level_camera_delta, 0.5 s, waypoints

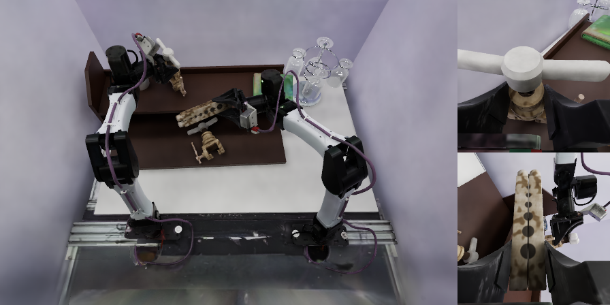R -27 670 517, -97 8 -21, -15 -92 35, 44. L -197 656 697, 74 7 67, 67 7 -74, 46. Camera 971, 1 89 46, 100 -2 0

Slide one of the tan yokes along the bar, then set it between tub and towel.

R500500500500500500456 L511511488493505496454
